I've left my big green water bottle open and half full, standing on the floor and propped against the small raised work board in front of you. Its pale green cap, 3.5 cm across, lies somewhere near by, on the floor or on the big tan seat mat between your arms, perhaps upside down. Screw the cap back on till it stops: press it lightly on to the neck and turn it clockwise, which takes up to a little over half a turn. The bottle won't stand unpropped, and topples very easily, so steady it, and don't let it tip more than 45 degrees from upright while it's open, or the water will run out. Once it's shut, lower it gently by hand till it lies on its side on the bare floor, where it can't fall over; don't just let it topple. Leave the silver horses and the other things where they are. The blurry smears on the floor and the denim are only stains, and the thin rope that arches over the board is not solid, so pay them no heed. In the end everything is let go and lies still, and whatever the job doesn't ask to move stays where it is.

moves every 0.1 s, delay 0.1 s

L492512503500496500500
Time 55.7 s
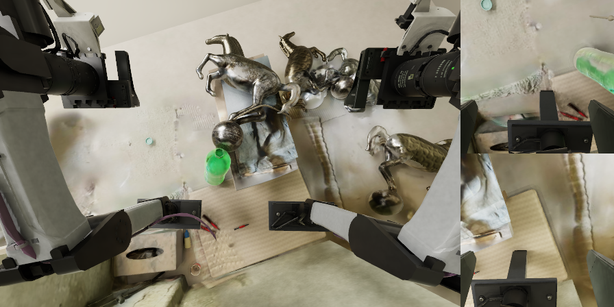C578 R570601302503588547600498497087 L430604304500590544600500500087

L483524506500492500500
L476532505500489500500
L482521500501490500500
L483518499502490501494
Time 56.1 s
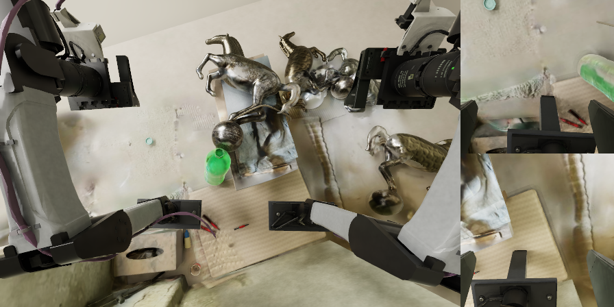C578 R570601302503588547600498497087 L424615307497591541600500507087

L480519503504489501494
L476526503503487501500
L482520500501489500500
L482520500501489500500
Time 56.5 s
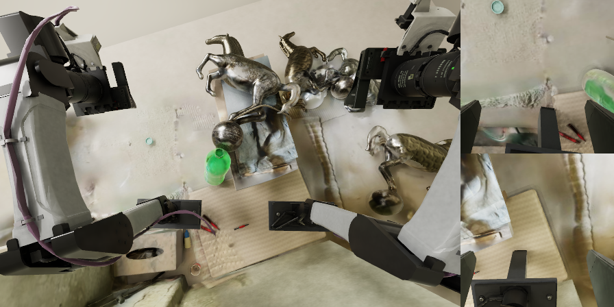C578 R570601302503588547600498497087 L419623309493590543599500516081

L479522504503488501500
L476529504502486500500
L482521501501489500500
L482523502500488500494
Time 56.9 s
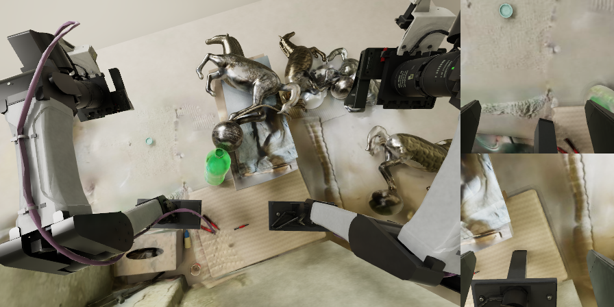C578 R570601302503588547600498497087 L413631311488589544596500527081

L481529505500488500494
L478538504499486499500
L483531500498488499500
L484530500499488499500
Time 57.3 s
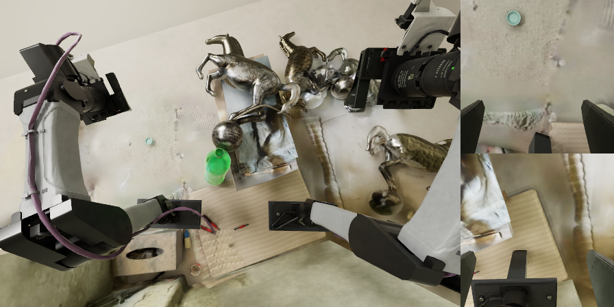C578 R570601302503588547600498497087 L407641313483589543593500537076

L484532503500487500500
L482539502499486500500
L487532498498488499500
L487532498499487499494
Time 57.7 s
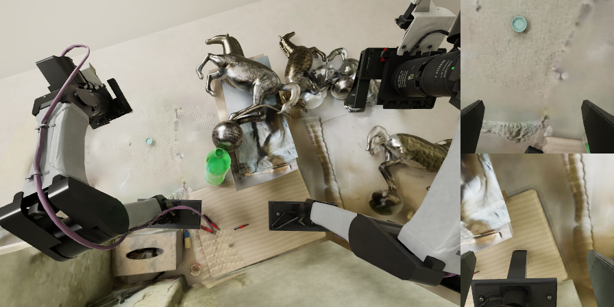C578 R570601302503588547600498497087 L402652315478588541589500546076

L486534501500486500494
L486542500499485500500
L490534496498488499500
L491533496499487499500
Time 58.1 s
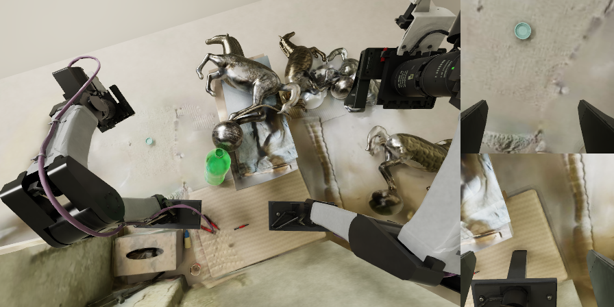C578 R570601302503588547600498497087 L399663316474588539583500555071

L490534499500486500500
L490543498499485500500
L493535494498487499500
L495534494498487499495
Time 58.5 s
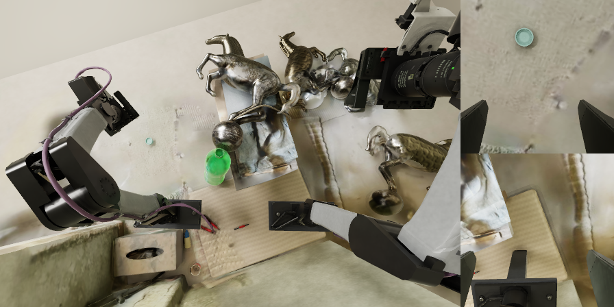C578 R570601302503588547600498497087 L397677316469588535576500565070

L494535497500486501495
L495543496500485500500
L498535493498488499500
L499534494499487500500
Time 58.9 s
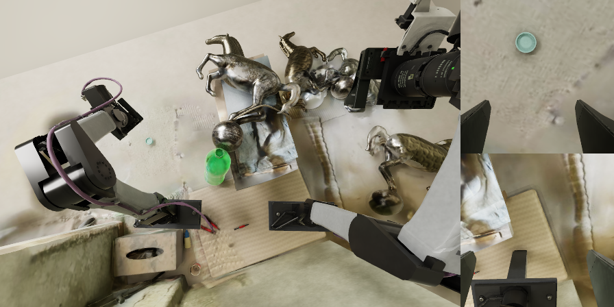C578 R570601302503588547600498497087 L395687316465588533569500572066

L497535498501487501500
L498543496499485500500
L502535493498488499500
L501534495499488500500
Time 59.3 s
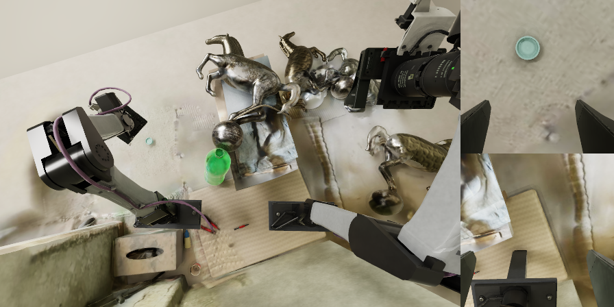C578 R570601302503588547600498497087 L394701315462588527559500581066

L499535499501487502500
L500541497500486501500
L501533495499488500500
L499526498500489501500
